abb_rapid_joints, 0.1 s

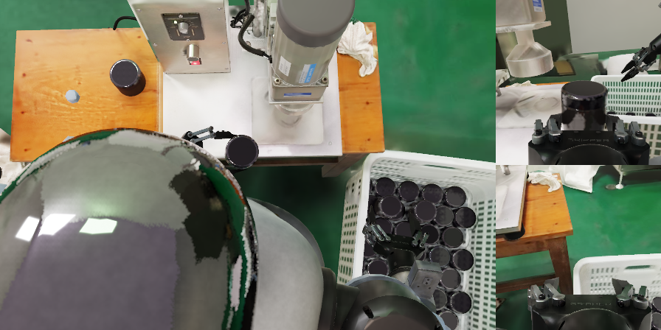R joints -137 68 50 128 29 -6 -5, 182 -331 476, 72 6 -69, 5 -100 -4, 80. L joints 97 -66 -26 -122 4 -4 53, 227 -8 542, 31 -89 -33, -95 -29 -11, 63. Camera 63 -55 1461, 15 3 -99, 20 -98 0
T_ROB_R: MoveAbsJ [-137.3,68.3,50.1,127.8,29.3,-6.3,-4.7], vmax, fine, tool0;
T_ROB_R: g_MoveTo 79.7;
T_ROB_L: MoveAbsJ [97.5,-65.8,-25.5,-122.1,4.0,-4.2,52.7], vmax, fine, tool0;
T_ROB_L: g_MoveTo 62.7;

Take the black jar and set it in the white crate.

T_ROB_R: MoveAbsJ [-140.8,70.9,47.6,131.4,26.4,-3.1,-4.3], vmax, fine, tool0;
T_ROB_R: g_MoveTo 80.2;
T_ROB_L: MoveAbsJ [92.7,-66.7,-19.8,-121.0,8.2,-2.5,53.8], vmax, fine, tool0;
T_ROB_L: g_MoveTo 45.2;
